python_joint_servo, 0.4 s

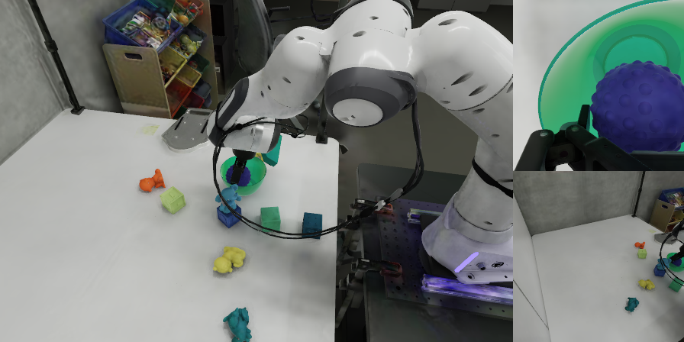R joints 10 57 -30 -106 79 154 -77, 589 -240 47, 25 0 -97, 1 100 0, 88. Camera 393 504 813, 12 -71 -70, -99 -17 0
arm.servo_j([0.177, 0.989, -0.531, -1.849, 1.374, 2.685, -1.352])
arm.gripper.move(0.088)

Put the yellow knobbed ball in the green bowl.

arm.servo_j([0.239, 0.813, -0.708, -1.967, 1.121, 2.536, -1.292])
